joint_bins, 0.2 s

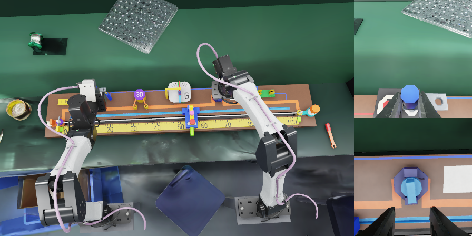R joints 18 124 106 -59 5 19, 454 -175 112, 25 -2 -97, -2 -100 1, 32. L joints 3 95 49 17 4 2, 469 327 156, 87 -1 -48, -1 -100 0, 13. Camera 81 24 1084, 27 -1 -96, -5 -100 0

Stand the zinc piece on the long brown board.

128 128 128 128 128 128 92 128 128 128 128 127 129 0
